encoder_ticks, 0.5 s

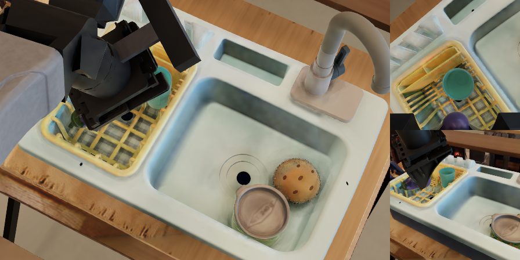R joints 8 85 64 -49 7 44, 297 51 92, 36 -7 -93, -57 -81 -16, 32. Camera 55 -202 791, 35 18 -92, 46 -89 0
2138,3011,2774,1492,2127,2543,32

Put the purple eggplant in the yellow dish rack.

2146,3038,2706,1615,2156,2605,21
